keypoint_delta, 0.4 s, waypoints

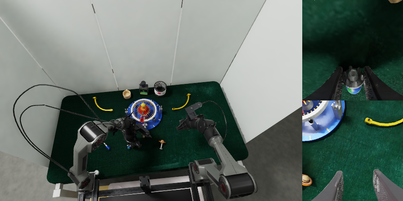R 176 867 405, -26 83 50, 89 0 46, 37. L -139 1033 322, -6 98 -21, 73 -10 -68, 26. Camera 1051, -1 85 53, 100 1 0

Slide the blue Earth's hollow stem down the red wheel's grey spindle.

R475496478459475495460511477 L496465503512499504519500481
